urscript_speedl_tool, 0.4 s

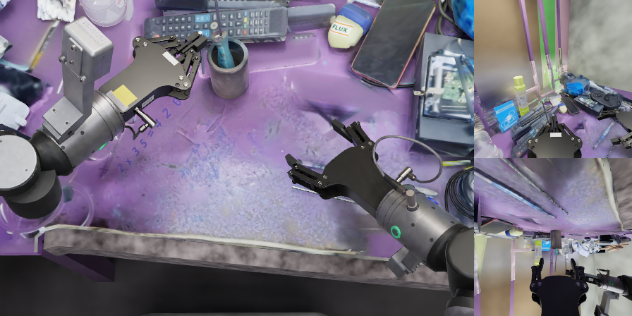R 111 717 243, -53 50 69, -80 0 -60, 69. L -42 641 350, 69 18 71, 72 0 -70, 3. Camera 851, 1 95 30, 100 -1 0

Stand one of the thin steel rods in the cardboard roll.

speedl(in_tool([0.000, 0.000, 0.000, 0.00, 0.00, 0.00]), a=5) # right
rq_move(0) # right
speedl(in_tool([0.004, -0.003, 0.048, 0.14, -0.01, -0.03]), a=5) # left
rq_move(255) # left
